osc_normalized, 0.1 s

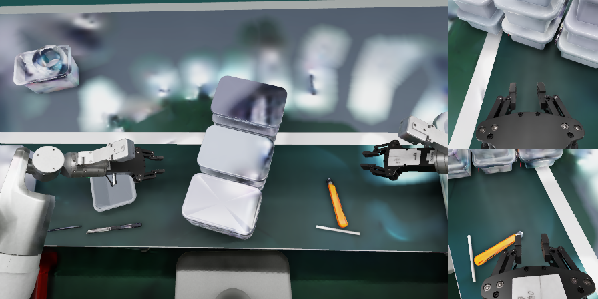R 410 -322 166, 21 70 -68, 95 -31 -3, 26. L 413 206 97, 20 -80 -57, -98 -19 -7, 29. Camera 172 -8 849, 36 4 -93, 3 -100 -4

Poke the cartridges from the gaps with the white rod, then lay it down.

[-0.036, -0.009, -0.036, 0.003, 0.011, 0.011, 0.26, -0.002, -0.032, -0.006, 0.004, 0.005, -0.033, 0.21]
